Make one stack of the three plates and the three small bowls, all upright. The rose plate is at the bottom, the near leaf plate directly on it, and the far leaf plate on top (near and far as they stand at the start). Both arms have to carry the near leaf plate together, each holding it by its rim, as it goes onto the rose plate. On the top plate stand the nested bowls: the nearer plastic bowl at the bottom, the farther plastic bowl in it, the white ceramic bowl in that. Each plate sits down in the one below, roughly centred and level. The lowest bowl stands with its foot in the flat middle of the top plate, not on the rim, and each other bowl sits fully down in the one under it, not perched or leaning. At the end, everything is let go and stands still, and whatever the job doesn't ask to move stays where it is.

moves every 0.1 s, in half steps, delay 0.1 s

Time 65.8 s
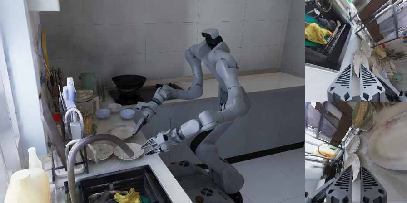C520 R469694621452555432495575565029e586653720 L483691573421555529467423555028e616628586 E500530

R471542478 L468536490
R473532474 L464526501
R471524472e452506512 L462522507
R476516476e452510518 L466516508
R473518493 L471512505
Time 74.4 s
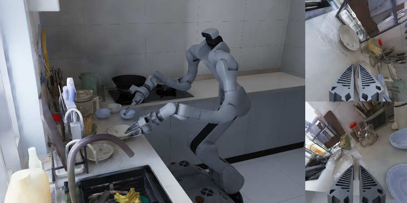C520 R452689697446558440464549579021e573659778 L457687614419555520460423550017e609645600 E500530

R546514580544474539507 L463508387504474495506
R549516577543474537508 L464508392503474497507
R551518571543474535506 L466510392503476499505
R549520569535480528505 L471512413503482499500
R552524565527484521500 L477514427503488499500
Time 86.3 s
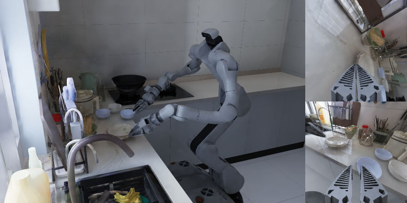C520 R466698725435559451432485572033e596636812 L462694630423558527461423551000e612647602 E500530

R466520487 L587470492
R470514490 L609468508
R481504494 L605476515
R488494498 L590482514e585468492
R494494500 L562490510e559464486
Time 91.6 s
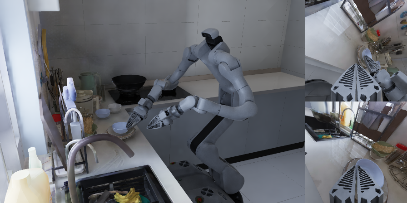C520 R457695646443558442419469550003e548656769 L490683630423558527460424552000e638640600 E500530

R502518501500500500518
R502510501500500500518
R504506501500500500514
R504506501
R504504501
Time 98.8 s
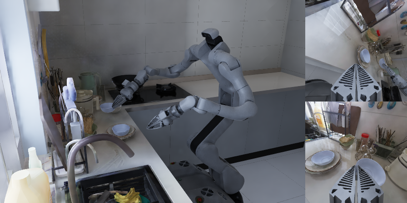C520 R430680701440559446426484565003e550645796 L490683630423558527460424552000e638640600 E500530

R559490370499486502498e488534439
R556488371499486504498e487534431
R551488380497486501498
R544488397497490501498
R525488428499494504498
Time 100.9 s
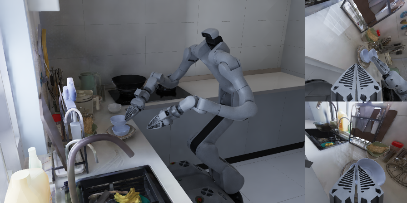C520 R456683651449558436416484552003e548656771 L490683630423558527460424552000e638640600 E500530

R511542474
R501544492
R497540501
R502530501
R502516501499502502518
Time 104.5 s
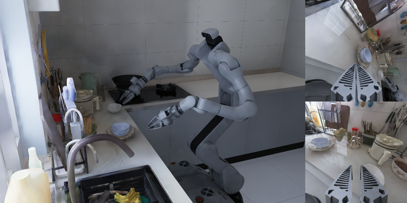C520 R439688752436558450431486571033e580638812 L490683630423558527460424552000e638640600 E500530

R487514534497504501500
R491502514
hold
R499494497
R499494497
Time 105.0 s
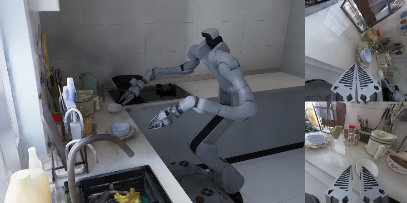C520 R438691759435558451433486573033e581640811 L490683630423558527460424552000e638640600 E500530

R498496499
R498496499
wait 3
R491508495
R484516491
R477528486
R470534482
R473528487
R476520490
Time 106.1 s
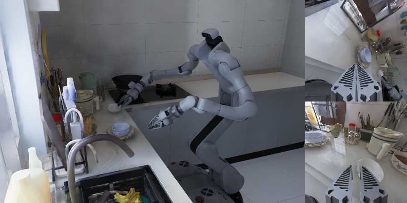C520 R434698755436558450432487572033e577642808 L490683630423558527460424552000e638640600 E500530

R487512496
R494502500
hold
hold
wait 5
R500500500502500501467
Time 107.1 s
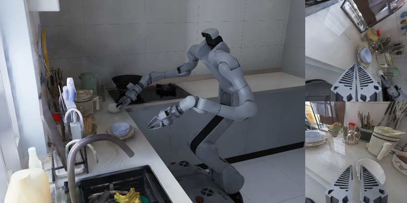C520 R431699754435558450433486573033e575643807 L490683630423558527460424552000e638640600 E500530

R500500500502500501467
R503500499500498500487
hold
hold
hold
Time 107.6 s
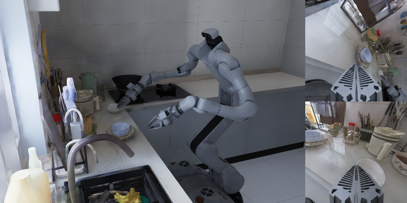C520 R431699754435558450432486572003e575643807 L490683630423558527460424552000e638640600 E500530

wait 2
R503488497
R504474493
R508440488
R514416483500498500498
R523406461
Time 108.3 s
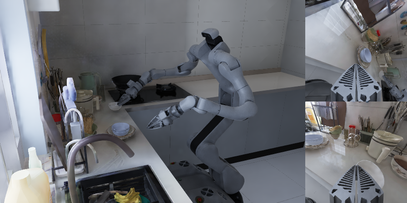C520 R432691752435557450432485572003e575642809 L490683630423558527460424552000e638640600 E500530

R529404442501496498498
R531432411500492500498
R530462388500488500498
R529480371498488499498
R522484368499490502498e459528466
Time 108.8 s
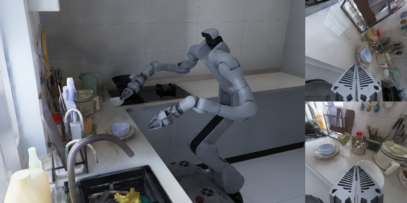C520 R440676731439559446427486567003e571640810 L490683630423558527460424552000e638640600 E500530

R520486368499490502498e453532457
R515480370499490504498
R515478368499490504498
R516480366499490504498
R514478366496490505498
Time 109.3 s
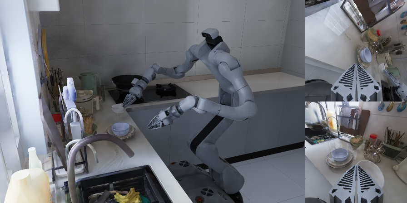C520 R449677697446560441421487559003e560647799 L490683630423558527460424552000e638640600 E500530

R513478368496490505498
R510478385499492504498
R504480403499494504498
R498482434
R498486460497498501498
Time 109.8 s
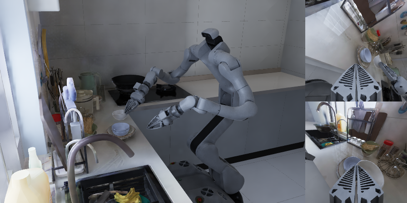C520 R454676667450558436416486553003e549652783 L490683630423558527460424552000e638640600 E500530

R495492482
R496496494
hold
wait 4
R502502486503500503498
R503504472505500504498
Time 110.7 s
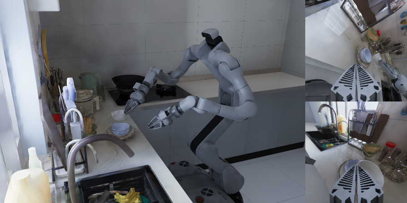C520 R454675663450558435416486552003e547653778 L490683630423558527460424552000e638640600 E500530

R508502437506500508498
R508502410508500513498
R511518415507500511498
R501532437503500509498
R500544466e504502495
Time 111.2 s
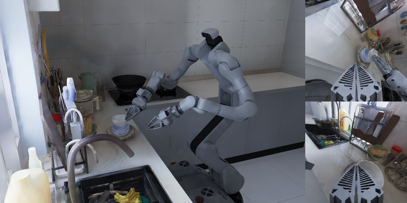C520 R457681647446559440417475550003e546655767 L490683630423558527460424552000e638640600 E500530

R497546491
R496536501
R499528502
R500516500500500500518
R502506501500500500518
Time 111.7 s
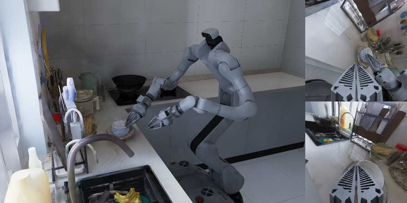C520 R456690644445557440418474551004e547656767 L490683630423558527460424552000e638640600 E500530

R503500499500500500514
hold
hold
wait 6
R506490506
R511476512
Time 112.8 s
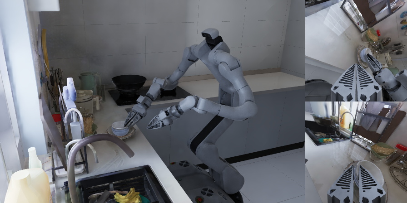C520 R457690644445557440418473550018e547656768 L490683630423558527460424552000e638640600 E500530

R517454537
R527438559
R530454596501500498512
R529474625501500498512
R529494623503500499514
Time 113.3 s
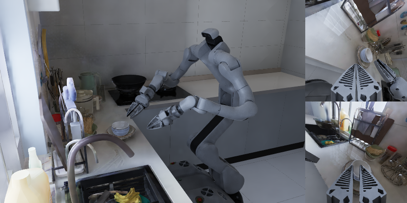C520 R461677660444557440418474551026e550654778 L490683630423558527460424551000e638640600 E500530

R531500607501498498509
R525502573501498498507
R524508543501498496505
R513502517
R506502502
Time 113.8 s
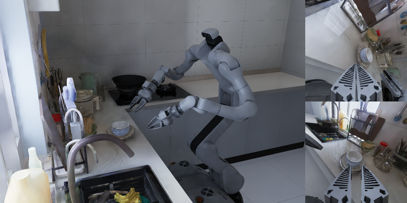C520 R465676681444558440418474551039e560648798 L490683630423558527460424552000e638640600 E500530

R503496497
R501496498
R501496498
R499496497
hold
hold
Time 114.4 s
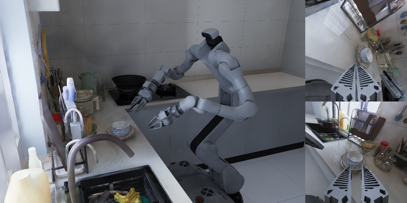C520 R466676681445558440418474551039e561647799 L490683630423558527460424552000e638640600 E500530

hold
hold
hold
hold
hold
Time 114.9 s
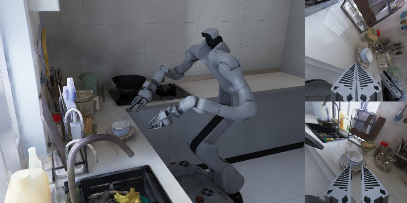C520 R466676681445558440418474551039e561647799 L490683630423558527460424552000e638640600 E500530

hold
hold
hold
hold
hold
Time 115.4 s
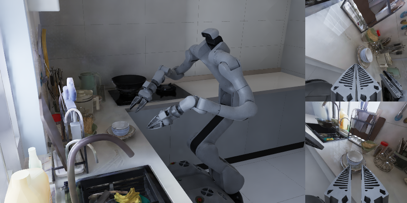C520 R466676681445558440418474551039e561647799 L490683630423558527460424552000e638640600 E500530

hold
hold
hold
hold
hold
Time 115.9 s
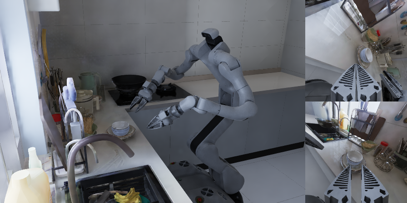C520 R466676681445558440418474551039e561647799 L490683630423558527460424552000e638640600 E500530

done
